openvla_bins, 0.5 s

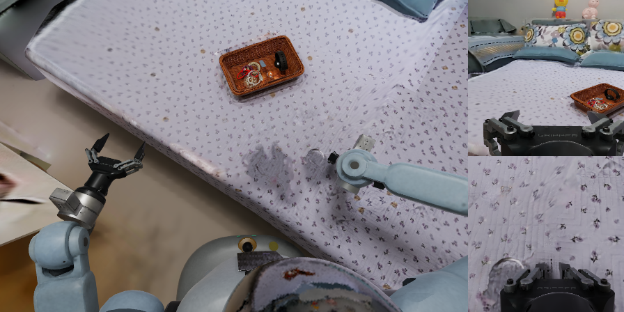R 363 20 942, 21 -3 98, 86 48 -17, 22. L -286 -51 718, 25 -80 55, 97 23 -11, 104. Camera 926, 0 -33 -94

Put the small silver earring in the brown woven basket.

128 129 131 127 128 128 0 128 128 128 128 128 128 255
